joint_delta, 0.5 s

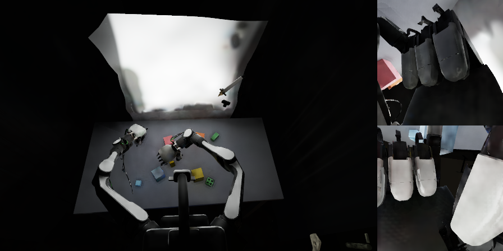R joints -23 -105 112 -110 71 0, 393 70 46, -41 -14 -90, 34 -94 0, 57, tips 38 116 70, 42 34 77, 26 76 4, 40 74 -8, 53 73 -26. L joints 42 -77 111 41 -26 13, 557 265 19, -19 -51 -84, 93 -37 2, 0, tips 37 -84 65, 35 -58 68, 20 -73 12, 33 -72 -2, 47 -71 -15. Camera -119 -6 1283, 53 -3 -85, -6 -100 0

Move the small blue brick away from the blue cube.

R500500501500500499505t500499500i500501500 L568670231283497690532t500493503i500505502
